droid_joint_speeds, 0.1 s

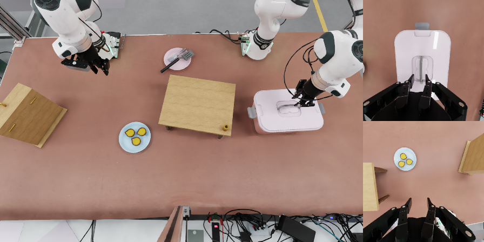R joints 55 -30 -26 -138 -13 109 47, 366 -353 338, 0 0 -100, -18 -98 0, 49. L joints -6 -8 11 -136 1 128 -89, 475 575 233, 0 -1 -100, 100 6 0, 37. Camera 869 35 1046, -34 -2 -94, 0 100 -2

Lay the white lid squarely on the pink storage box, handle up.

[0.00, 0.00, 0.00, 0.00, 0.00, 0.00, 0.00, 0.46, 0.01, -0.01, -0.01, -0.01, 0.00, 0.02, 0.00, 0.59]
